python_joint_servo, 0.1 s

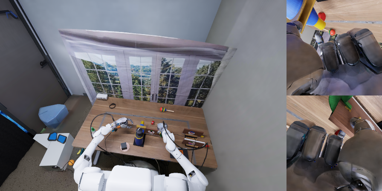R joints -51 -48 -26 -129 -54 -32 49, 514 -192 128, 1 3 -100, -98 18 -1, 10, tips -40 -159 223, -38 -176 223, -17 -148 123, 4 -150 118, 19 -160 112. L joints 41 40 24 -78 6 -32 -20, 552 84 147, -11 -76 -64, 99 -13 -1, 32, tips -69 139 224, -69 181 224, -34 144 124, -13 145 122, 3 152 113. Camera -98 -29 1280, 69 1 -72, 5 -100 4
right.servo_j([-0.883, -0.846, -0.459, -2.251, -0.949, -0.557, 0.851])
right.gripper.move(0.010)
right.move_thumb(-0.040, -0.159, 0.223)
right.move_index(-0.038, -0.176, 0.223)
right.move_middle(-0.017, -0.148, 0.123)
right.move_ring(0.004, -0.150, 0.118)
right.move_little(0.019, -0.160, 0.112)
left.servo_j([0.723, 0.704, 0.410, -1.353, 0.100, -0.564, -0.341])
left.gripper.move(0.032)
left.move_thumb(-0.069, 0.139, 0.224)
left.move_index(-0.069, 0.181, 0.224)
left.move_middle(-0.034, 0.144, 0.124)
left.move_ring(-0.013, 0.145, 0.122)
left.move_little(0.003, 0.152, 0.113)

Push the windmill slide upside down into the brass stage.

right.servo_j([-0.876, -0.842, -0.466, -2.251, -0.952, -0.555, 0.854])
right.gripper.move(0.000)
right.move_thumb(-0.040, -0.158, 0.223)
left.gripper.move(0.034)
